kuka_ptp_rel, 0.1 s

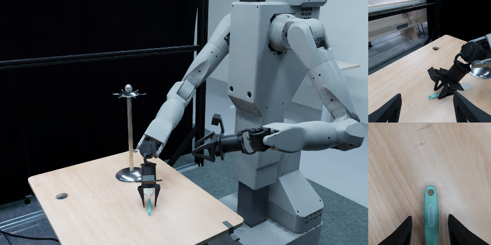R joints -41 -9 61 52 -16 -35 29, 677 114 22, 26 49 -83, 88 -47 0, 40. L joints -6 35 4 -105 25 20 44, 576 278 292, 67 -70 -26, -72 -69 0, 58. Torso joints -345. Base. Camera 1199 1143 775, -52 -78 -34, -83 55 0

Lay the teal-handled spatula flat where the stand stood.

R: PTP_REL {A1 0.21, A2 -0.80, A3 -0.68, A4 1.77, A5 -0.37, A6 0.15, A7 -0.17}
R: GRIP(40.4)
